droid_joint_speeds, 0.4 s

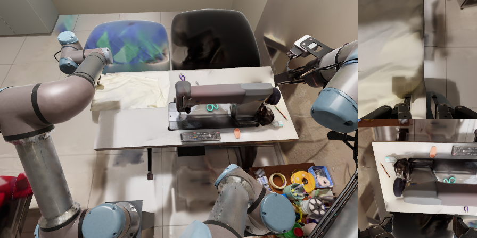R joints 45 -128 111 -95 -71 -40, 371 -336 425, 49 -2 -87, 0 100 -2, 88. L joints 97 -43 68 -115 -90 9, 744 507 28, 1 0 -100, 2 100 0, 33. Camera 2 41 889, 48 -3 -88, -5 -100 0

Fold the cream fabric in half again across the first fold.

[0.00, 0.00, 0.00, 0.00, 0.00, 0.00, 0.00, 0.00, 0.01, 0.00, 0.00, 0.01, -0.02, 1.00]
